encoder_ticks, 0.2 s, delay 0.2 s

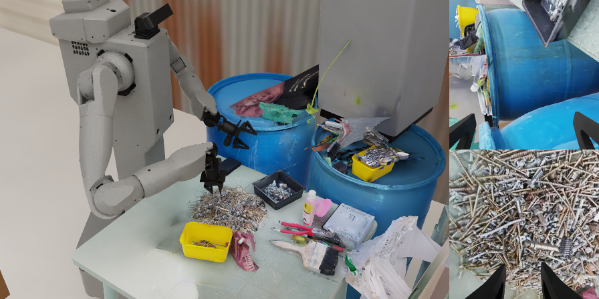R joints -26 -45 59 117 38 -46 79, 403 -85 106, 9 13 -99, 97 23 11, 32. L joints -18 55 -28 -125 -46 44 5, 444 252 163, 93 0 -37, -37 1 -93, 89. Camera 949 -1442 1317, -29 77 -56, 94 35 0
1749,1537,2715,3381,2481,1528,2944,32,1841,2675,1726,621,1530,2545,2104,89

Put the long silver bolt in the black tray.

1685,1577,2773,3339,2523,1570,3016,32,1841,2675,1726,621,1530,2545,2104,89
